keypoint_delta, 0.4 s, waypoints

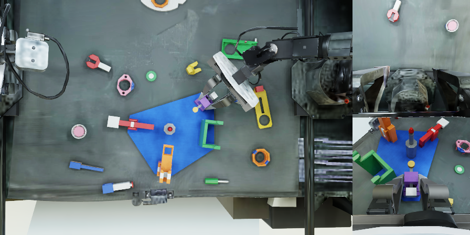R 116 756 63, -56 71 -43, -61 0 79, 24. L -290 608 117, 7 100 1, 0 1 -100, 63. Camera 852, 6 100 3, 100 -6 0

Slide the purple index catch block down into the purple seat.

R500511500487501519516501481 L500500500500500500500500500
